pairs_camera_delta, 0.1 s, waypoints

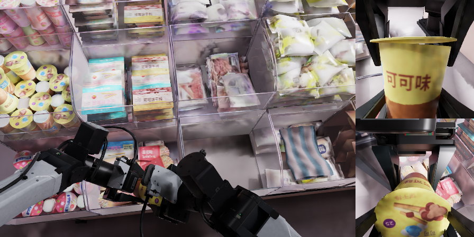R -49 172 590, -71 11 69, 27 -86 42, 66. L -81 177 627, 87 41 28, -27 86 -43, 53. Camera 945, 1 -44 -90

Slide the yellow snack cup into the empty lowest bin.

R: position x=-1 y=+1 z=-3 rotation rx=-0.3 ry=-1.0 rz=-0.1 grip=-10 | L: rotation rx=+0.3 ry=-0.4 rz=-0.2 grip=-5
